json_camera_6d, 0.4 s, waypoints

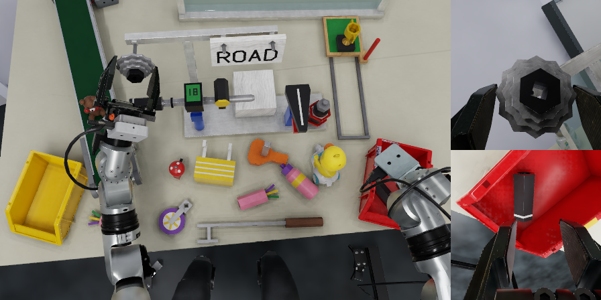R 350 81 732, 13 9 99, 78 -63 -4, 38. L -145 -132 595, 30 -92 -25, 86 14 48, 62. Camera 821, 0 -28 -96
{"right": {"position": [0.350, 0.081, 0.732], "rotation": [-0.615, -0.773, 0.154, 0.778, -0.627, -0.043], "gripper": 0.038}, "left": {"position": [-0.145, -0.132, 0.595], "rotation": [0.408, 0.362, -0.838, 0.864, 0.145, 0.483], "gripper": 0.062}}

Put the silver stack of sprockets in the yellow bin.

{"right": {"position": [0.350, 0.081, 0.732], "rotation": [-0.615, -0.774, 0.153, 0.778, -0.627, -0.044], "gripper": 0.039}, "left": {"position": [-0.192, -0.094, 0.624], "rotation": [0.623, 0.340, -0.704, 0.613, 0.347, 0.710], "gripper": 0.052}}
